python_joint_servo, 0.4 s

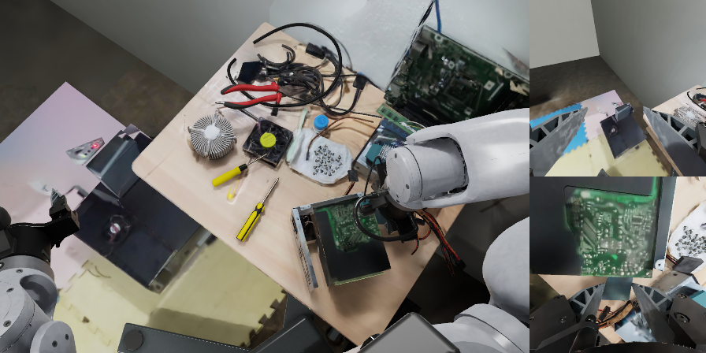R joints -58 -4 4 -123 23 46 18, 179 -302 61, 3 -1 -100, 94 -33 3, 40. L joints 96 -56 -82 -127 -51 52 29, 462 196 259, 82 -11 -56, -14 -99 -1, 83. Camera 113 16 900, 29 -20 -94, -57 -82 0
right.servo_j([-1.019, -0.078, 0.073, -2.149, 0.404, 0.810, 0.320])
right.gripper.move(0.040)
left.servo_j([1.681, -0.983, -1.426, -2.208, -0.886, 0.905, 0.508])
left.gripper.move(0.083)

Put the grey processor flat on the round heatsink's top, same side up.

right.servo_j([-0.989, 0.028, 0.104, -2.265, 0.411, 0.843, 0.375])
right.gripper.move(0.000)
